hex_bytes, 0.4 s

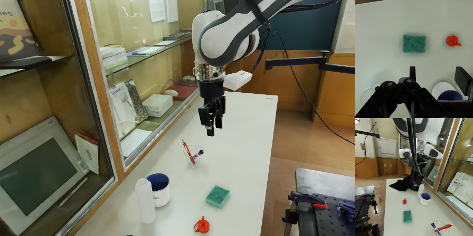R 100 371 642, 8 99 -12, -55 -6 -83, 58. Camera 674, -3 45 89, 100 6 0

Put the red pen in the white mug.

6426A98D47DE7AC88C6B6
